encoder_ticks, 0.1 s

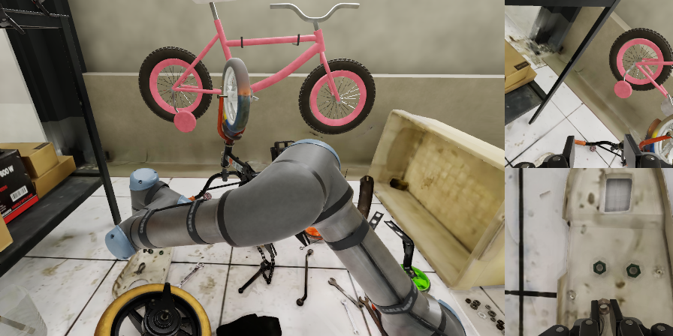R joints -36 -133 -74 -49 88 66, 589 232 58, 17 17 -97, -20 -96 -20, 14. L joints -69 -66 -75 -74 75 -29, 444 283 736, 84 4 -55, 38 -76 52, 48. Camera -127 -11 705, 88 -15 -45, -17 -99 0
1636,535,1207,1488,3049,2796,14,1261,1298,1199,1204,2899,1722,48

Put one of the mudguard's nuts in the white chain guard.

1637,529,1210,1490,3051,2795,0,1261,1298,1199,1204,2899,1722,48
